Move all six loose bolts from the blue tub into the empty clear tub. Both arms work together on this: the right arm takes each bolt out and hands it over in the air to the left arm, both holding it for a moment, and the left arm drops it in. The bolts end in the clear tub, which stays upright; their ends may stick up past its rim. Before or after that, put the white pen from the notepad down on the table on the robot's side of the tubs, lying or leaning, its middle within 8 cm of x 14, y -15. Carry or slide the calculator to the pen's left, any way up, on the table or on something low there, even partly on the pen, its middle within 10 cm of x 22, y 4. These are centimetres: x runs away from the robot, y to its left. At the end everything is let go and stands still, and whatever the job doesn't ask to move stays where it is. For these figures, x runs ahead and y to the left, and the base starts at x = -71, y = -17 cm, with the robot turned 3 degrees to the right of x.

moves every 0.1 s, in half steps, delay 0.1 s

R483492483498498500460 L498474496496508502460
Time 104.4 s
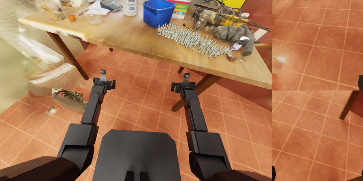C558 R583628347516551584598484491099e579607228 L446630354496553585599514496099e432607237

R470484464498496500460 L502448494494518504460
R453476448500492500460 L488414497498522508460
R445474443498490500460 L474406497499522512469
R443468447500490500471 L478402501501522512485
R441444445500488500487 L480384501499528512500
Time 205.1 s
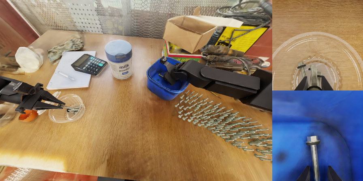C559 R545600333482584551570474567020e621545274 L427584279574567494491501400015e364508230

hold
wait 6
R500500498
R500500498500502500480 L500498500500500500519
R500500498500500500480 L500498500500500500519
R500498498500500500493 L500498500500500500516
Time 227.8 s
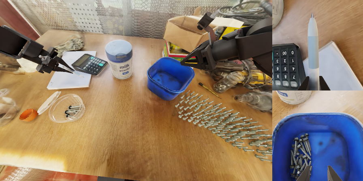C559 R546557315451575544567500574020e636535255 L428575319544588518457538418010e368517251

L549506453
L528506468
L536508466496502502490
L550510461494498504490
L569510452492504502490
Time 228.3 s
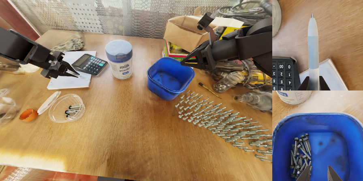C559 R546557315451575544567500574020e636535255 L436576312542589518459536416010e368517252

L548504469496506500490
L544500473498506500490
L552502469498500502490
L573504455494506500490
L550502465496508500490
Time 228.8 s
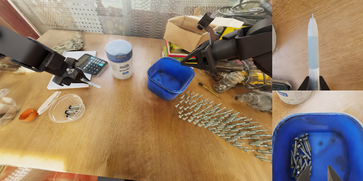C559 R546557315451575544567500574020e636535255 L450577304540590514459532415010e370519258

L544500469498504502490
L550500469496500502490
L573502453492508501490
L550502467496506500490
L546502467496506500490
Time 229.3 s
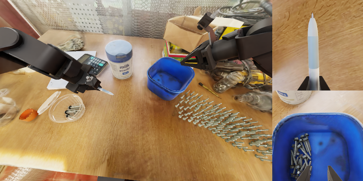C559 R546557315451575544567500574020e636535255 L463579297539592509457527414010e375521268

L550502465494500504490
L571504451492506503490
L548500465496508500490e528524538
L542500463494506500490e528526534
L552504463492498501490
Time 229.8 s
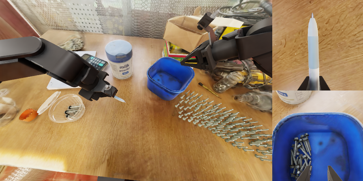C559 R546557315451575544567500574020e636535255 L475580290535593506457522413010e383526280

L571504449492506501490
L545504457492508500490
L542506459490506501490
L548508463490498505490
L569508448488506503490
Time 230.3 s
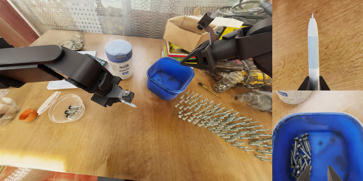C559 R546557315451575544567500574020e636535255 L487581284534594503457518411010e393531290

L545504457492508500490
L540504464492504502490e554500539
L546506463490500505490e571496546
L565502454492508504490
L542500467496504502490
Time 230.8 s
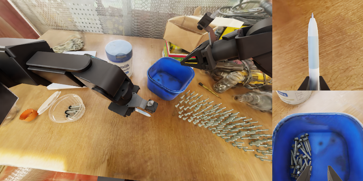C559 R546557315451575544567500574020e636535255 L501582275532595496456511411010e410535302

L540502467494502502490
L546508465490500505490e578486533
L567508448488506503490e607482539
L539502478498504504490
L535516482494500504490
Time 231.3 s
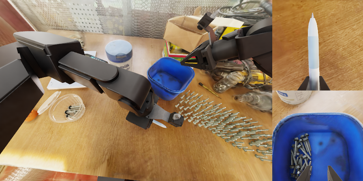C559 R546557315451575544567500574020e636535255 L514583266530595490453505412010e431535311

L539532479492496505490e565506512
L552540467490500505490e585508512
L527524480496504506490
L510526501
L498536506
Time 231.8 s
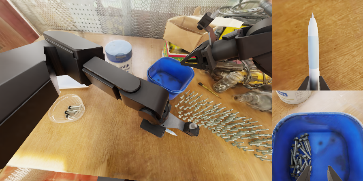C559 R546557315451575544567500574020e636535255 L523589261527595486453501412010e445536313

L498542502e502508498
L496536498e500506498
L496528504
L500514504
L498514500
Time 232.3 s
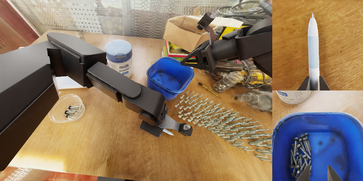C559 R546557315451575544567500574020e636535255 L523596262527595486453501412010e446538313

L498516498
L498520498
L498520500
L498520502
L496514500
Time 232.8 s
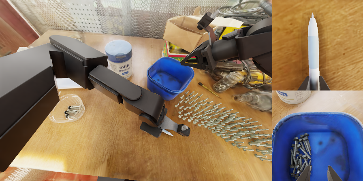C559 R546557315451575544567500574020e636535255 L523599261527595486453501412010e446540312

L496508500
L496504500
L496504502
L496504502
L496502502
L496502502
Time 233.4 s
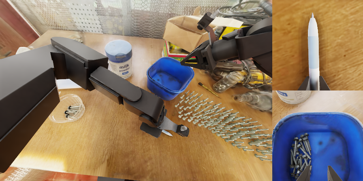C559 R546557315451575544567500574020e636535255 L523601261527595486453500412010e446541312

L496500502
hold
L498498504
L498500504
L498498504
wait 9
L500498500500500500522
L500498500500500500522
L500498500500500500518
hold
hold
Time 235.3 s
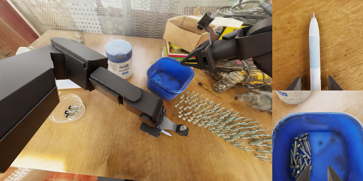C559 R546557315451575544567500574020e636535255 L523601261527595486454500411030e446541312

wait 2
L500472500
L500444500
L502404502490500493500
L500384500479502489500
L475412522495504488500
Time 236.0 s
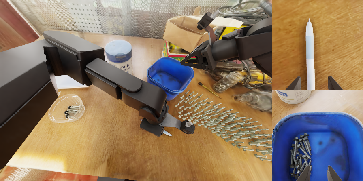C559 R546557315451575544567500574020e636535255 L522590260526594478454492412030e443535313

L454448535509508489500
L440470530510510493500
L438480530512510495500
L440488532516512495500
L436492532518512495500
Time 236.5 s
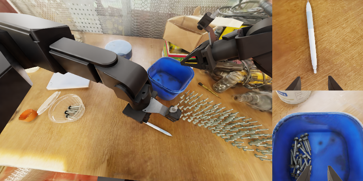C559 R546557315451575544567500574020e636535255 L508580269531593481445502416030e423524309

L457494521512506497500
L457494521510506497500
L449496521514514495500
L432494536518508495500e413488447
L453494523512504497500e441496462
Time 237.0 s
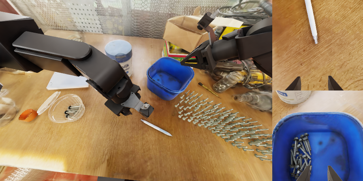C559 R546557315451575544567500574020e636535255 L494580276532594490437514423030e406520301

L461494520510504495500
L451496519512514495500
L434496534516508495500
L460496529512502495500
L462494528510504497500
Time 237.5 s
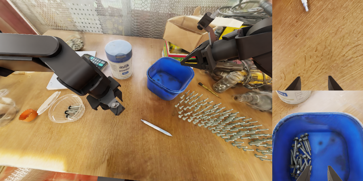C559 R546557315451575544567500574020e636535255 L482579281536593497433524430030e392518290

L454496533514512497500
L437494546516506497500
L458496531508502498500
L464498530508502498500e472512464
L458498539512510499500
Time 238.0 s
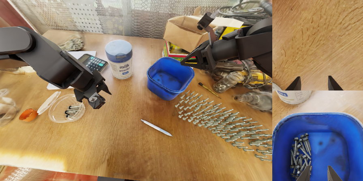C559 R546557315451575544567500574020e636535255 L471579288538592504426533441030e381517277

L443496552512506499500
L464494536508502499500
L468496534506504500540
L461498543510512501540
L449496553510508501540
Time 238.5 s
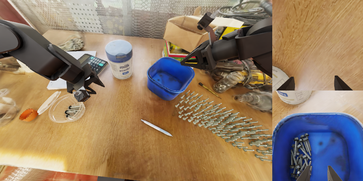C559 R546557315451575544567500574020e636535255 L461578298538592509422537450054e376519270

L468496534506504502535
L476496532504504502523
L469498548508512503509
L461498555506510504500
L470498538506506506500
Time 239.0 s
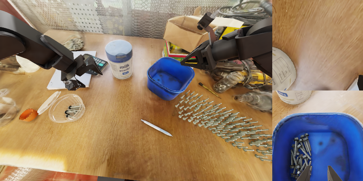C559 R546557315451575544567500574020e636535255 L451578310537592513417539461098e374519266

L474498540504504506500
L473498554506510508500
L466496568507510510500
L481496545504506506500
L489498547502506506500
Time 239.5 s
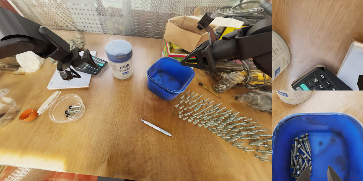C559 R546557315451575544567500574020e636535255 L442578322531593517412535469098e374514267

L492498559505512510500
L487496581509512513500
L512498555504512506500
L513500553502512508500
L504498564503516512500
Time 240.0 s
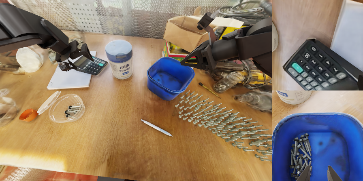C559 R546557315451575544567500574020e636535255 L435578334525595519408529475098e377511271

L501494584507516514500
L512494559504510508500
L508498556502510508500
L504498566505516512500
L501494584509514513500
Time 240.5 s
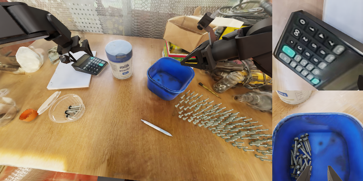C559 R546557315451575544567500574020e636535255 L429578349518596520403521486098e382509278

L514494559504510508500
L511494555505510510500
L510494560505514512500
L512492563505512510500
L516494555504512508500e534502538
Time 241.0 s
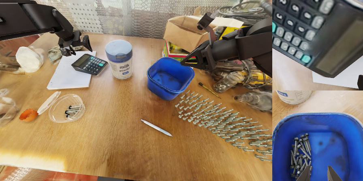C559 R546557315451575544567500574020e636535255 L425578360512597523401514492098e387507284

L517494541504510506500e528504530
L522500533502508504500
L528502530500508504500
L532502528500510504500
L532502526500510504500
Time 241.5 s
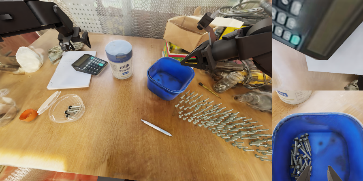C559 R546557315451575544567500574020e636535255 L422576368509596525401510495098e390508287

L529504522500508504500
L527504522500508504500
L531504522500510504500
L533504518500508504500
L535504512500508502500
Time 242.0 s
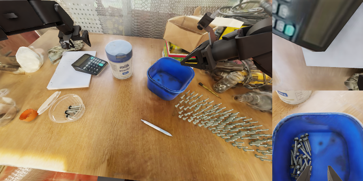C559 R546557315451575544567500574020e636535255 L420576372507596526400508497098e392507289

L537504508500508502500
L536504506498508502500
L536504506498508502500
L537504508500508502500
L530502506500506500500
L516502501
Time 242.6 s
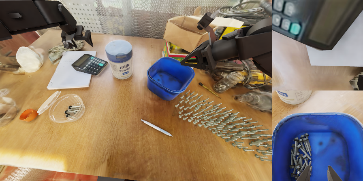C559 R546557315451575544567500574020e636535255 L423577373507596526400508500098e393508291

L506500500
L504498502
L504498500
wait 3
L500514506497502508500
L497530512493502516500
L495550516489502523500
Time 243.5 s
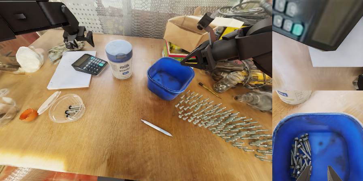C559 R546557315451575544567500574020e636535255 L425579374503597524400502501098e397509294

L491560517488500525500
L487562511489498521500
L488562505493498516500
L486550501497498512500
L488540499498498506500
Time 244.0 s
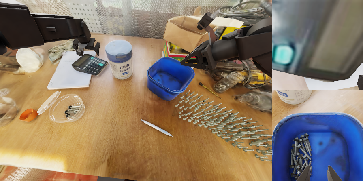C559 R546557315451575544567500574020e636535255 L425593376489598517401488503098e406513301

L491520491
L491506481
L496500476
L492500474
L482496475
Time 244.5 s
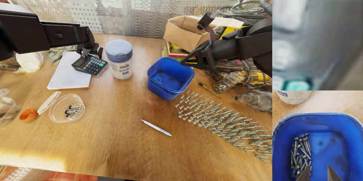C559 R546557315451575544567500574020e636535255 L428598373487598516401486504098e407516302

L476496471
L476494465500502500500
L480494461498508500500
L479492453500510498500
L481492447500512496500
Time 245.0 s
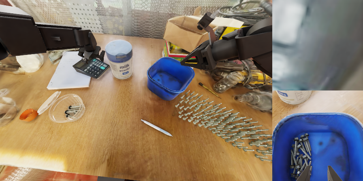C559 R546557315451575544567500574020e636535255 L432599367489598517401487510098e404515300

L478494437500510496500
L476496437500508496500
L480494435498506496500
L480494433496502496500
L482494437496500496500
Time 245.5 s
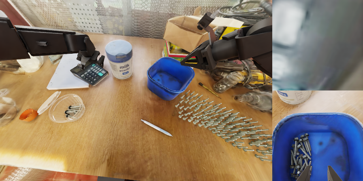C559 R546557315451575544567500574020e636535255 L434599355494598518403491521099e396514294

L483494447498500496500
L481494455
L476494469
L476494475498496498500
L477494477498494498500
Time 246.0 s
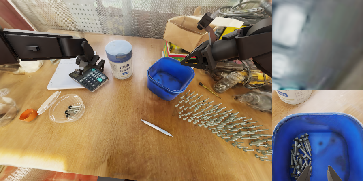C559 R546557315451575544567500574020e636535255 L437599346497599516403493525099e392513290

L476494475498494496500
L476494475500494496500
L476494475500494498500
L478494475498494498500
L479494479498494498500
